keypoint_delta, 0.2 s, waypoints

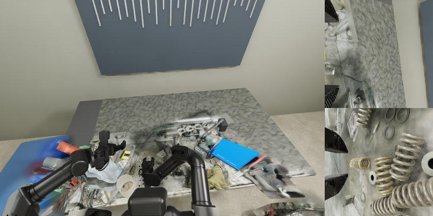R -129 1154 556, -3 68 73, -100 1 -4, 39. L -322 850 542, 5 58 81, 100 3 -9, 105. Camera 1214, -1 71 70, 100 2 0

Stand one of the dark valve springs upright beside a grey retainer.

R501524500495500499504500499
